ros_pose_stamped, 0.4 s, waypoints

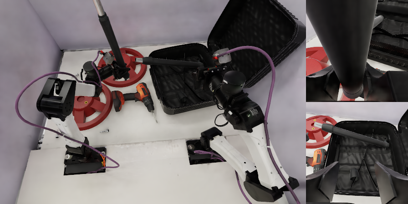R 215 -250 343, 97 19 -17, 19 -98 2, 67. L 425 81 172, 52 -85 3, -85 -52 1, 35. Camera -200 -33 870, 49 -2 -87, -7 -100 -2
right_pose: {position: {x: 0.2147, y: -0.2505, z: 0.3432}, orientation: {x: -0.762, y: -0.080, z: -0.640, w: 0.057}}
right_gripper: {position: 0.0666}
left_pose: {position: {x: 0.4251, y: 0.0811, z: 0.1721}, orientation: {x: 0.608, y: -0.337, z: 0.624, w: 0.356}}
left_gripper: {position: 0.0349}

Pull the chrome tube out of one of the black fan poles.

right_pose: {position: {x: 0.2115, y: -0.2437, z: 0.3306}, orientation: {x: -0.771, y: -0.105, z: -0.621, w: 0.091}}
right_gripper: {position: 0.0677}
left_pose: {position: {x: 0.5091, y: 0.1053, z: 0.1716}, orientation: {x: 0.669, y: -0.254, z: 0.612, w: 0.336}}
left_gripper: {position: 0.0000}
